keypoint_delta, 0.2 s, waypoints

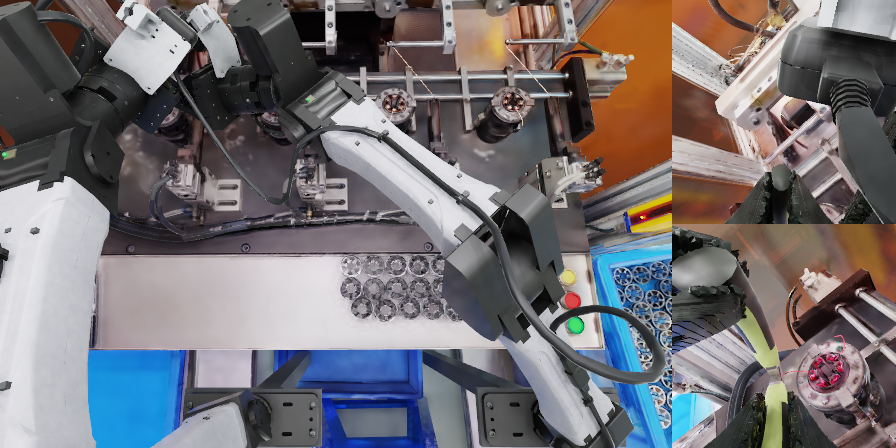R -224 463 289, -94 31 12, 29 57 77, 14. L -227 402 310, 8 50 86, 69 59 -41, 9. Camera 636, -2 97 23, 100 2 0

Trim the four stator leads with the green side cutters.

R497502504502504504498497493 L501508501492497502506507495
